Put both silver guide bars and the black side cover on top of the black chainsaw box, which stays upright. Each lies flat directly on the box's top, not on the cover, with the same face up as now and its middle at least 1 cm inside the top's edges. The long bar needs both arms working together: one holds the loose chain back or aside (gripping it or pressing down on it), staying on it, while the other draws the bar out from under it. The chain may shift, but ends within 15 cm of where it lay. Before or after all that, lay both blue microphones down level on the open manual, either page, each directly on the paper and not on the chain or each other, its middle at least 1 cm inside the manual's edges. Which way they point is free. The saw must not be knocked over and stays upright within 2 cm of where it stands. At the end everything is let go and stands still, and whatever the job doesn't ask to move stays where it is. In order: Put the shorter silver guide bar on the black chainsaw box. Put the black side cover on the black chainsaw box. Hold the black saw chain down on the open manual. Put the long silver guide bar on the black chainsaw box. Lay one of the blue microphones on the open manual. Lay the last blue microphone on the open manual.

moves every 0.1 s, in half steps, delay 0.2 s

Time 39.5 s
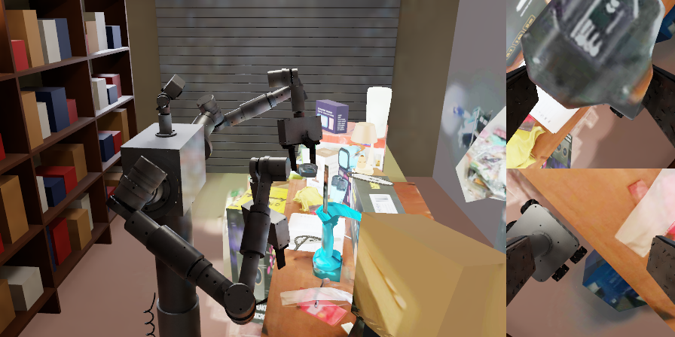C520 R514669523516598512562499422078e495648442 L543622593510597478413498450071e540564698 E512542

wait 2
L504500496e501500494
L520498482e503502484
L539494465498502500490e509504467
L556492451e510510455
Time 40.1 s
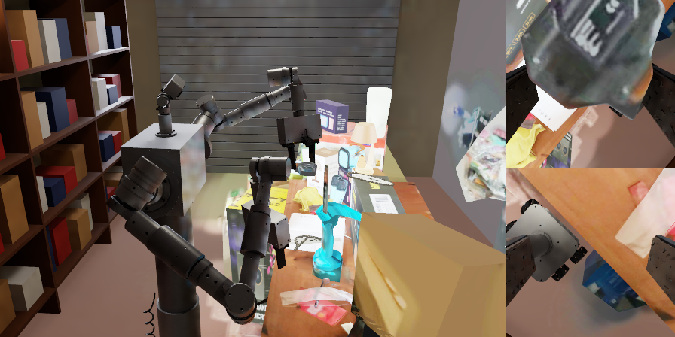C520 R514669523516598512562499422078e495648442 L544622593510597478413497450071e540564698 E512542

L571496440498504500490e511512441
L582502435e512516433
L590508433498502500490e508518426
L592514436500504498490e507520422
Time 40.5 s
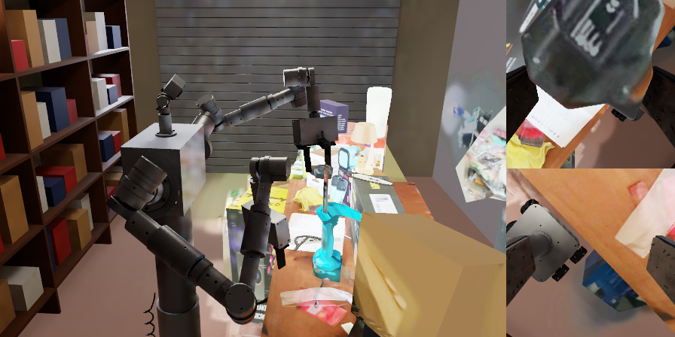C520 R514669523516598512562499422078e495648442 L557621582509597476412497452071e542567688 E512542

L593522444e503522418
L588528451502502498490e499524422
L582530461504502496490e495524423
L571532468506502497490e492524429
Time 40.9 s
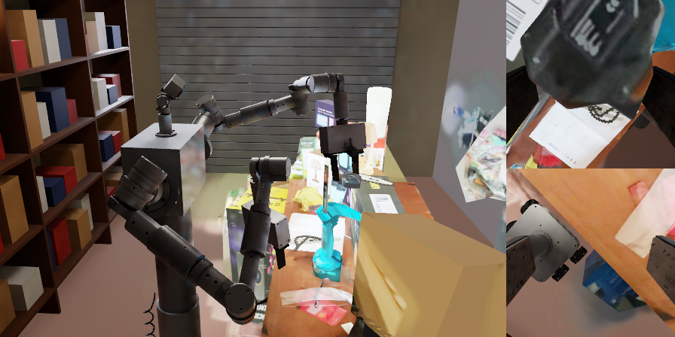C520 R514669523516598512562499422078e495648442 L577625570510597476411498454071e543571672 E512542

L560532477504502498490e491522437
L548528484504502498490e492518451
L535522491e493514463
L516514495502500498490e496508480
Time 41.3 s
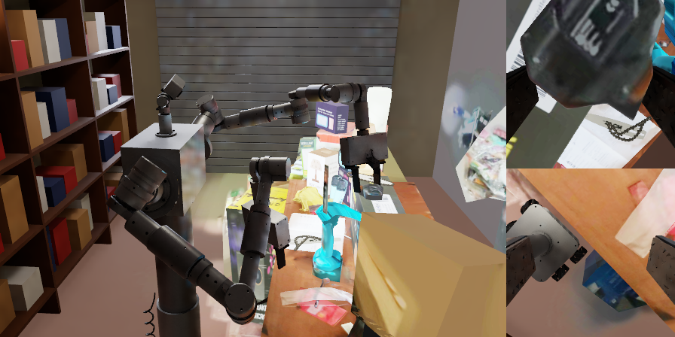C520 R514669523516598512562499422078e495648442 L592631564512597479410501456071e542575659 E512542

L506504499e499502492
hold
hold
hold
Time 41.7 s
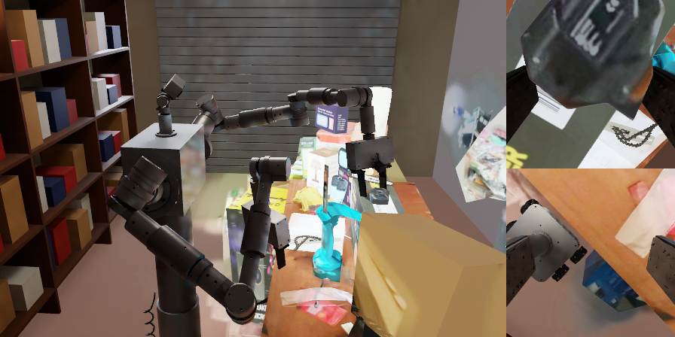C520 R514669523516598512562499422078e495648442 L595633563512597480410503456071e541577655 E512542

hold
L500506500
L498512500
L500514500
L500516502
L500514500
L500512500
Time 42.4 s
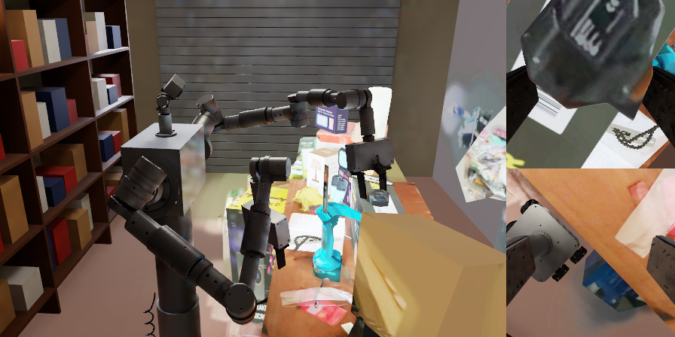C520 R514669523516598512562499422078e495648442 L595635562513597480410503456071e541578655 E512542

L500506500500500500514
L500502500500500500508
L500500500500500500505
hold
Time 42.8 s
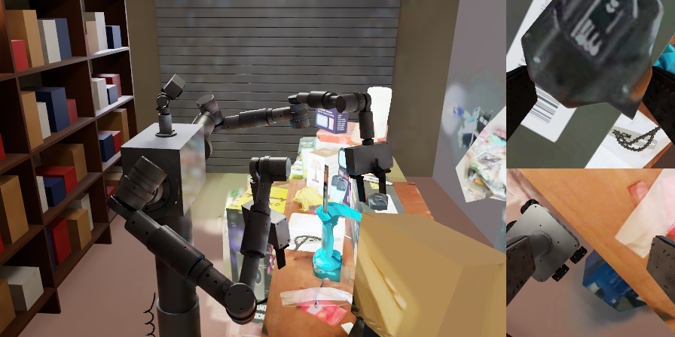C520 R514669523516598512562499422078e495648442 L595637562513597480410503457076e541579655 E512542

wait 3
L500490500
L500480500
L500476500
L500474500
